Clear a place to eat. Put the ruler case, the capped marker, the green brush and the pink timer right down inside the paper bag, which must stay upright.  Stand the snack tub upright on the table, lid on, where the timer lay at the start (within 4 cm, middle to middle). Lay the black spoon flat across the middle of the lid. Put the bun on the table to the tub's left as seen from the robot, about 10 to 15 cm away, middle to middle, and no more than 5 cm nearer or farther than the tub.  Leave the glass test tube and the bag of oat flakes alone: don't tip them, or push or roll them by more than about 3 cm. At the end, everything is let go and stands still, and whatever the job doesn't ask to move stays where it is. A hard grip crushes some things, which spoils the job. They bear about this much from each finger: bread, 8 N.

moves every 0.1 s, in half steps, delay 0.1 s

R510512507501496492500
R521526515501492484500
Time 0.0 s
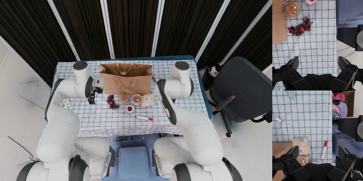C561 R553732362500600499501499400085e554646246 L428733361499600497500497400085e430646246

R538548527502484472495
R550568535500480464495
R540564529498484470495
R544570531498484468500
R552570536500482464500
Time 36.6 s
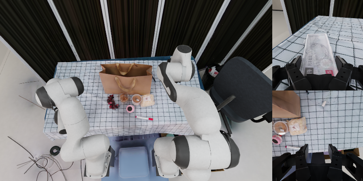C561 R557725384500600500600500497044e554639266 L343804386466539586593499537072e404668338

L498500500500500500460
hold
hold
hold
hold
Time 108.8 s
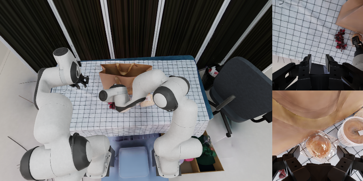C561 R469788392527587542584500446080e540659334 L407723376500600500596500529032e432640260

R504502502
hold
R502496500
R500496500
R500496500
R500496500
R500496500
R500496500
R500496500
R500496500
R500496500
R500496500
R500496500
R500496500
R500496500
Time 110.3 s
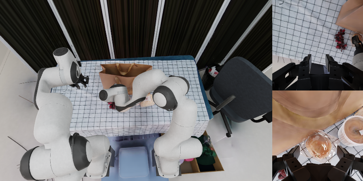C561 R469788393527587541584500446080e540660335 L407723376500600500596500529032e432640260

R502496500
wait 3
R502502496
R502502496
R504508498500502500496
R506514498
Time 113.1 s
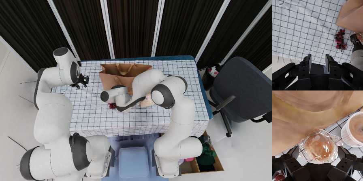C561 R470795394527587542584500445084e538664339 L407723377500600500596500529032e432640260

R504494498
R504494498
R504494498
R506494498
R506494498
R506494498
R504496498
R504496498
R504496498
R504496498
R502498496
R502500496
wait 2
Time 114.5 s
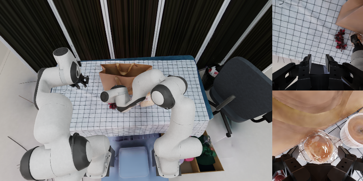C561 R470794394528586542584500445084e538663338 L407723377500600500596500529032e432640260

R502518504
R503534508
R503534508
R499542508
R493548508
R491552507498500506500
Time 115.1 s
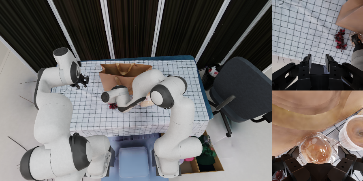C561 R473796395530585543584499445084e538664338 L407723377500600500596500529032e432640260

R488550505496500506500
R485548507496500506500
R483544509495500508500
R481542511497500508500
R481540511497500508500
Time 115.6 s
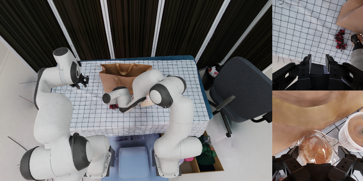C561 R474801395530585543584498446084e537666340 L407723377500600500596500529032e432640260

R481538511498502506500
R479536509498502506500
R479532509498500506500
R479528509498500506500
R481524509498500506500
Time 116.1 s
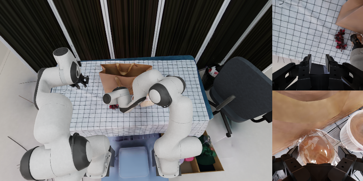C561 R474802395530585543584498446084e537667341 L407723377500600500596500529032e432640260

R481522511498502506500
R481522509498502506500
R483520509498500506500
R486518505498500506489
R486516505498500506489
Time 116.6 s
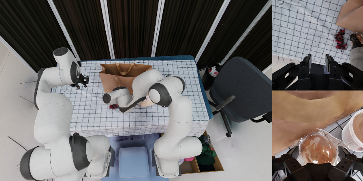C561 R473803396529586543584499446084e537668342 L407723377500600500596500529032e432640260

R490514503498500504490
R492510503
R496508502
R498506500
hold
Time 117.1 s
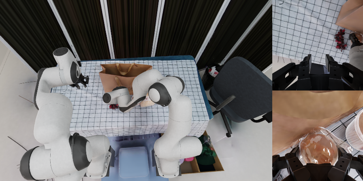C561 R472805396527587542584500446073e537669343 L407723377500600500596500529032e432640260

hold
hold
R502496500
R502496500
R502496500
R502496500
R502496500
R502496500
R502496500
R502496500
R502496500
R502496500
R502496500
R502496500
R502496500
R502496500
R502496500
R502496500
R502496500
R502496500
R502496500
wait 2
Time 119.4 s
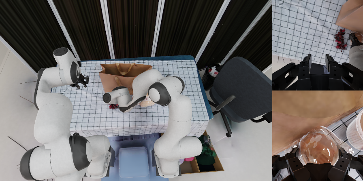C561 R472805396527587542584500446073e537669343 L407723377500600500596500529032e432640260

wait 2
R502500496
R502500496
hold
R500464494
R500428494
R492392467
R486370443
R483394419
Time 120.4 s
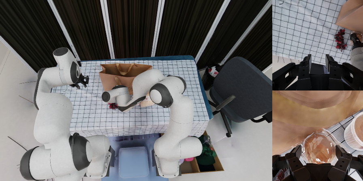C561 R469794394526587542584501446073e537664338 L407723377500600500596500529032e432640260

R482428405
R485462399
R491486421
R485504425498506500500
R479514424498508500500
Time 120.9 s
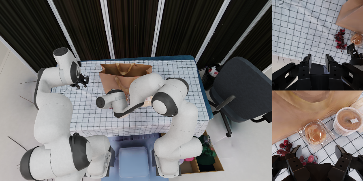C561 R465784379526586544586500449073e536654327 L407723377500600500596500529032e432640260

R475518420496508500500
R475516426496508500500
R474516436496506502500
R478516446496508502500
R481516455496508502500
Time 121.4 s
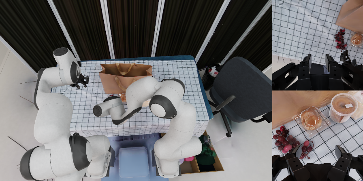C561 R462787367526586544586500448073e533654324 L407723377500600500596500529032e432640260

R485516461496508502500
R484516465496508502500
R484516469496508502500
R484516471496508500500
R484516471494506500500
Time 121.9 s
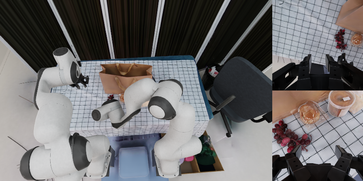C561 R461788362526585545585501448073e531654324 L407723377500600500596500529032e432640260

R484518471494506502500
R484520473494508502500
R487518479494508502500
R487518483494508502500
R489516485492508501500
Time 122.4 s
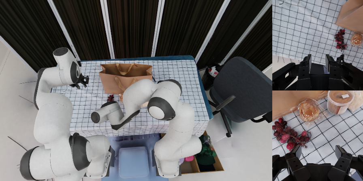C561 R460789360526585545586501448073e530654323 L407723377500600500596500529032e432640260

R489516487492508501500
R489516487492508501500
R487514489494506502500
R486510495
R490504499
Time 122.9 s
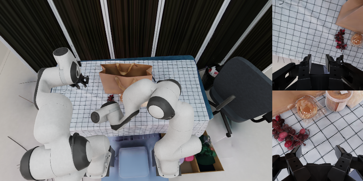C561 R460790358527586542584500446073e530655325 L407723377500600500596500529032e432640260

R494500502
R498498504
hold
hold
hold
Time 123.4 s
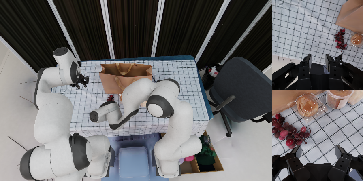C561 R459791359527587541584500445073e530656326 L407723377500600500596500529032e432640260

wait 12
R509494521498490498505
R515492541494480498505
R522490566492470499505
R526490584488464501500
R527492576490470503500
R529494578490466501500
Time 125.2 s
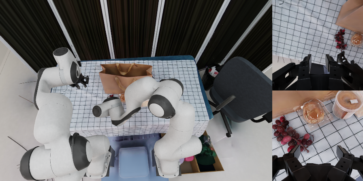C561 R462789369524589540591494459079e533654326 L407723377500600500596500529032e432640260

R527496576490462501500
R520498561492466501500
R518496561494468502500
R514496557494470500500
R510494555496472500500
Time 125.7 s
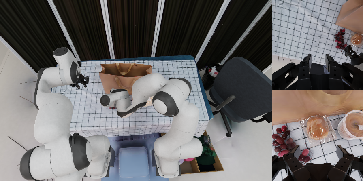C561 R467788381518591538597490478079e539654327 L407723377500600500596500529032e432640260

R507496551496474502500
R501498538498482504500
R500500532498484504500
R498502528498486504500
R498502528498486504500
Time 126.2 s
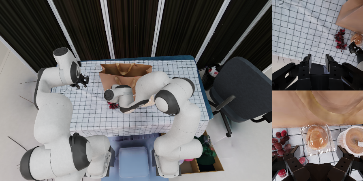C561 R469786388515591537599488489079e542654328 L407723377500600500596500529032e432640260

R498502528498488504500
R500504528498488504500
R498504528498488504500
R498506524498490504500
R495508518498494504500
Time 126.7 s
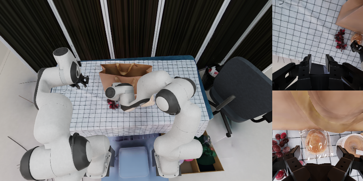C561 R471785391514592538599486495079e543654328 L407723377500600500596500529032e432640260

R493510514498496506500
R491510509498496506500
R491512507498496506500
R491512507498496506500
R491512507498498506500
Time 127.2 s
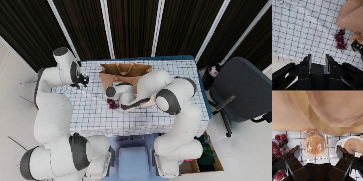C561 R471785392514592538599486496079e543654329 L407723377500600500596500529032e432640260

R493512508498498506500
R494512506
R494510504
R492506499
R492500497
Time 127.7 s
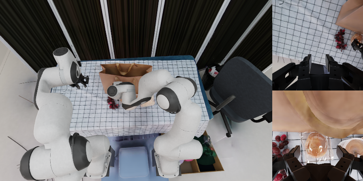C561 R470787393512592537599489497079e544655330 L407723377500600500596500529032e432640260

R494496498
R498494500
R504496500
R506498500
R508498501
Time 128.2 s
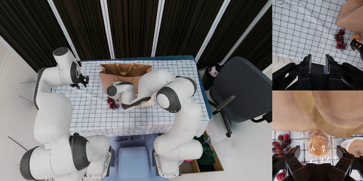C561 R469787393511592536599489497079e544656331 L407723377500600500596500529032e432640260

R506498500
R506498498
R504498498
R504498498
R504498498
R502498498
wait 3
R504526504
R505550508
R505556508
R500570506
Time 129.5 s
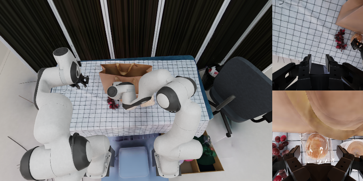C561 R471789394512591539599487498079e544657332 L407723377500600500596500529032e432640260

R493572508
R489568511
R485560515498502506500
R483552515498502506500
R483544513498502506500
